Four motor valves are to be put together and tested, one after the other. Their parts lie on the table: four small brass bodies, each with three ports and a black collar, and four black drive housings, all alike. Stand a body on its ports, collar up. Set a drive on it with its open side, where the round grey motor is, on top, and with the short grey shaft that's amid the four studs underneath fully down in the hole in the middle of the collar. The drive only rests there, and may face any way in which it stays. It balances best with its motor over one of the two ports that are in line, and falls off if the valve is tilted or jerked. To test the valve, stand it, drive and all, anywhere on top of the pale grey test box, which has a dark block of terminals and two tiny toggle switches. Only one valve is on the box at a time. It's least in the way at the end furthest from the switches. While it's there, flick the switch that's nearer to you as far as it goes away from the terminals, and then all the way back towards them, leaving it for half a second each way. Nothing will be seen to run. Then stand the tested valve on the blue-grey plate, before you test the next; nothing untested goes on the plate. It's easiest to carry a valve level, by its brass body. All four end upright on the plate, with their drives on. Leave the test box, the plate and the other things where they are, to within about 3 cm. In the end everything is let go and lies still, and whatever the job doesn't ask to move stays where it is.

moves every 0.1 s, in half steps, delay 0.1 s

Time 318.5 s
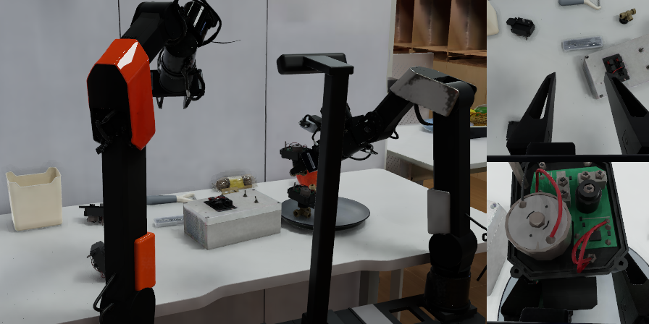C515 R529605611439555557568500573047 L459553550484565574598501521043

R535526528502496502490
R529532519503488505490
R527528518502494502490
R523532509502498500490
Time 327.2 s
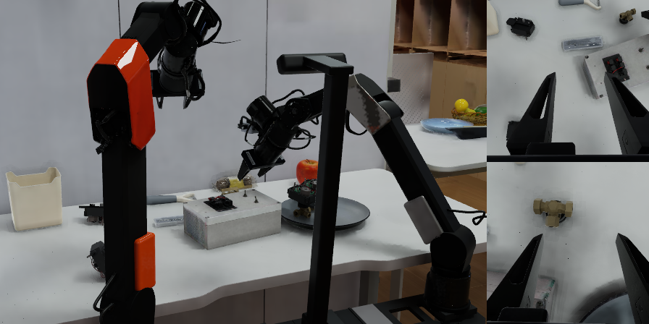C515 R499612618458576550578503562064 L459553550484565574598501521043

R470514489498504498500
R477508495500504498500
R480506498
R484504497502504500500
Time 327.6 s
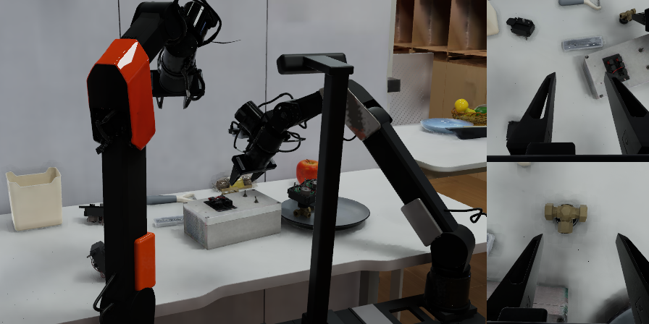C515 R494615617462577552581501559064 L459553550484565574598501521043

R486504497
R485504495500502500500
R484506497500504500500
R488502497
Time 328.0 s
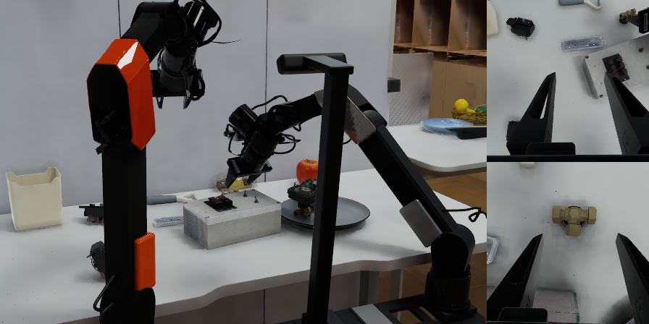C515 R491616616464577553583500556064 L459553550484565574598501521043

R492500498
R498496502
R500494502
R500494502
R500494502
R500496502
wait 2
R494512509
R490522518
